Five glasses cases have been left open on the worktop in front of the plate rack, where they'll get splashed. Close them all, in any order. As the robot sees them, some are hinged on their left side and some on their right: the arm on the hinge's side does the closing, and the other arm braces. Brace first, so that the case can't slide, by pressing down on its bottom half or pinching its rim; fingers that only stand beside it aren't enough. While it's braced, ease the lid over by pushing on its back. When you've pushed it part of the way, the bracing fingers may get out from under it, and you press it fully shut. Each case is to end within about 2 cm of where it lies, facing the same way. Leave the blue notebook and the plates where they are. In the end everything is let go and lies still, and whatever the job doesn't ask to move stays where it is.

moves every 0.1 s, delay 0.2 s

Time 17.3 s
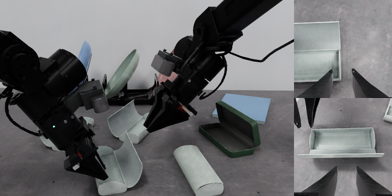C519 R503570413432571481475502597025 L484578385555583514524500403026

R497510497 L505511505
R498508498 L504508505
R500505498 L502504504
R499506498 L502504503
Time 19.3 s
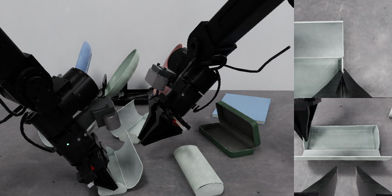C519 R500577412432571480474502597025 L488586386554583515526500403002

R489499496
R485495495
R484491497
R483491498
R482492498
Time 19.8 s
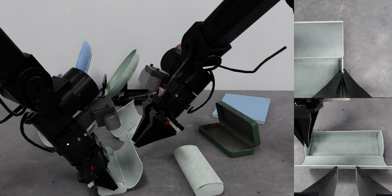C519 R495576410433571479474504596025 L488586386554583515526500403002

R484495498
R486498499
R492500501
R495499502
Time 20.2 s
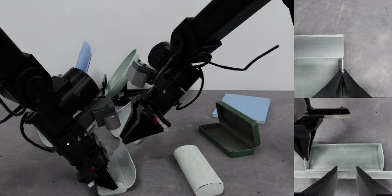C519 R489574408433571480474503597025 L488586386554583515526500404002

R497498502 L499498500500501500525
R497498502 L498496499500501500525
R497499502 L491486497500501500515
R497499502 L484477494
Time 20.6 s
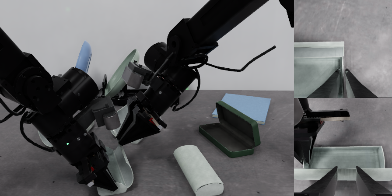C519 R489575408433572480474503597025 L488586387554583515526501404024

R494500501 L479475491
R492501500 L477479488
R488503499 L480485489
R486506499 L485488491
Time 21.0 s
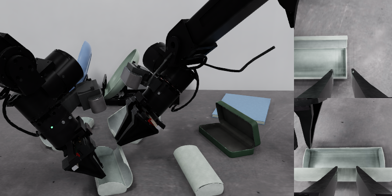C519 R487575408433571480474503597025 L480576386554583517527502404025

R488509500 L492490493
R491510501 L498492494
R496510502 L501495496
R500509502 L502497497
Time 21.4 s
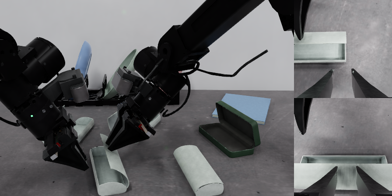C519 R482577407432570479473502596025 L475572384553583516527502404025

R501506502 L502498498
R500502502 L502498498
R500495502 L502498498
R500490503 L502498498
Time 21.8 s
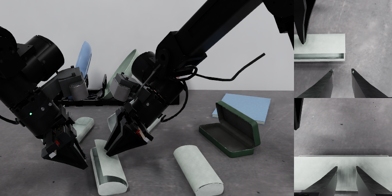C519 R483580407433571480474503597025 L475572384553583516527502404025

R501487502 L502499498
R500486503
R500488503
R500489503
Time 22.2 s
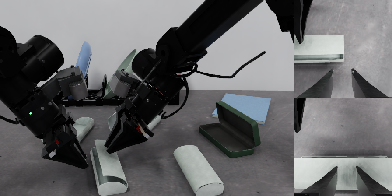C519 R483578406433572480474503597025 L476572383554583515526501403025

R501489503
R501489503
R500492503
R499494503
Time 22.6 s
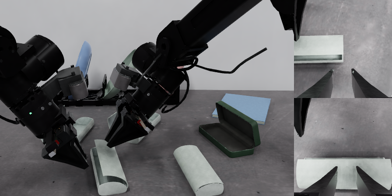C519 R483574407433572480475504597025 L476572383554583515525501403025

R499496503
R499496503
R499496502
R499496502
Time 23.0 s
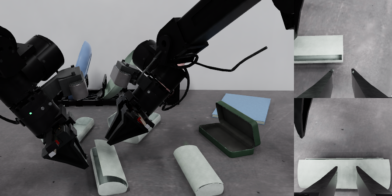C519 R483574407433572480475504597025 L476572383554583515525501403025

R500497502
R500498502
hold
hold
hold
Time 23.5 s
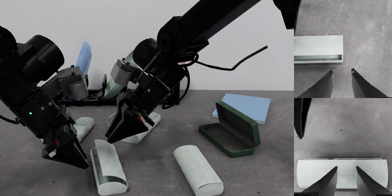C519 R483573407433571480475503597025 L476572383554583515525501403025

hold
R498509500
R496518500
R495522499
R496522497
R496518498
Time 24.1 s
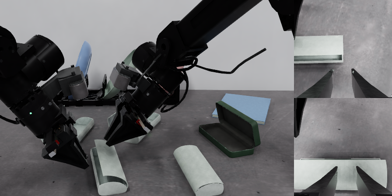C519 R482577408433571481474502597025 L476572383554583515525501403025

R497516499
R498512499
R499511498
R500508498
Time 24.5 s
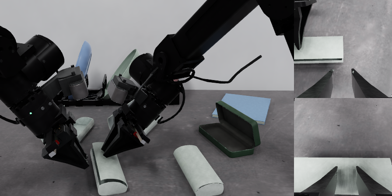C519 R481582408432571481474501597025 L476572383554583515525501403025

R500506498
R502490499
R503475499
R503479500
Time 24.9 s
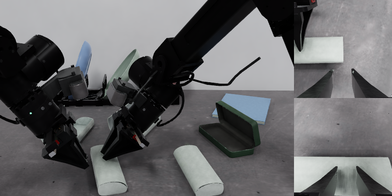C519 R481582407433571480474502597025 L476572383554583515525501403025

R502492500
R502504498
R501504498
R501504499
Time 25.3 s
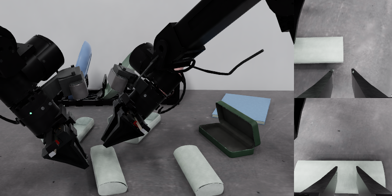C519 R481576408432571481474501597025 L476572383554583515525501403025

R501503499
R501502499
hold
hold
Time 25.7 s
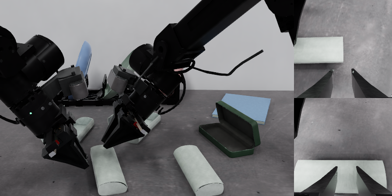C519 R481576408432571481474502597025 L476572383554583515525501403025

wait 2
R496498503500503499500 L492498512500501499500
R493495507500505498500 L485496525500502498500
R489493510501506498500 L482495531501503497500
R488492510501506498500 L482495530502505497500
R489494510500506498500 L482496530501505498500
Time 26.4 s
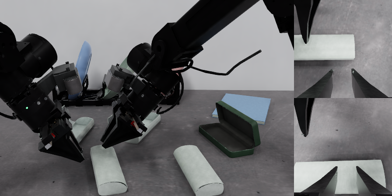C519 R480576409433573483478503598025 L472571390555582514526499403025

R492496507500504498500 L488497520501505498500
R492496508500504498500 L488498519501505498500
R490496509501505498500 L484498524500504498500
R488496510501506498500 L481497530501504498500
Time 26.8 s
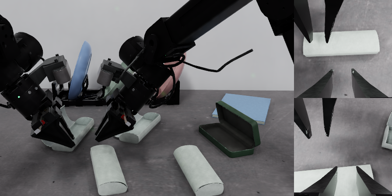C519 R477574412435575487485503599025 L466570401558580513523500403025

R491496508501504499500 L487498519500504498500
R491497508500505499500 L488499519500504498500
R489497510500505498500 L485499524499504497500
R487497511501506498500 L481499529500504497500
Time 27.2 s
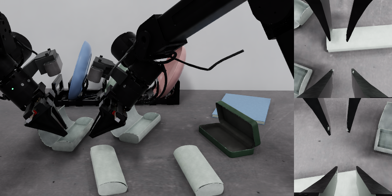C519 R473574415436576492491503600025 L460570411560579512519500402025

R491497508501504499500 L487499518500504498500
R492498508501505499500 L488500517499504498500
R490498510500505498500 L486500523499504497500
R487498511501506498500 L481501528499503497500
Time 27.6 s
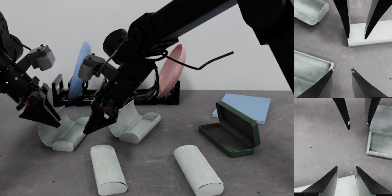C519 R470573418438578496497503600025 L454569422563577511516501401025

R491498507501504498500 L487501517499503498500
R491499508501504498500 L488501517499503497500
R490499510500505498500 L486501523499504497500
R489500511500506498500 L481502527498503497500
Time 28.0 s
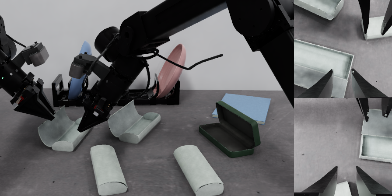C519 R466573422440580500504503600025 L448569434565575509513501401025

R492500507501505499500 L488501516498503497500
R492500507501504499500 L490502512498503497500
R491499508501504499500 L491502514498503497500
R492500507501504499500 L490503514498502497500
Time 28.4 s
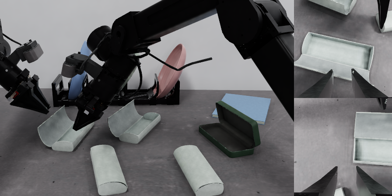C519 R463574425443582504510503599025 L443570444567574508509502400025

R494500505501503499500 L492502509497502498500
R495499505 L494502506497502498500
R496499504 L496502502498501498500
R496499504501502500500 L497502501498501498500
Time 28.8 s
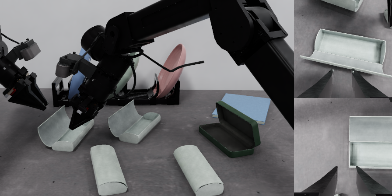C519 R461575427444583506514502599025 L439570450568573506507502400025

R496499504 L497502503
R496499503 L497503503497501498500
R496499503501501500500 L496503502497500498500
R496499503 L496502502497500498500
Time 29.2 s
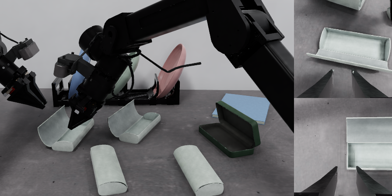C519 R461575427445583507516502599025 L438570452569572506507502400025

R496499503 L497502501
R497499502 L499502499
R498499502 L500502497
R497498502 L501502496
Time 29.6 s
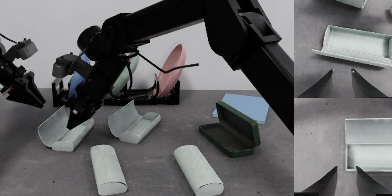C519 R460575428445583507516502599025 L436571454569572506507501400025

R498498502 L501502496
R498499501 L500502497
L500502497
hold
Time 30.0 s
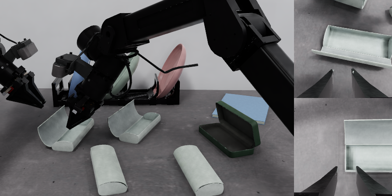C519 R460575428445583508516502599025 L437571454570572505507500400025

hold
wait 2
R494508500 L500505499
R489516499500501500500 L499509498
R492514498 L499506500
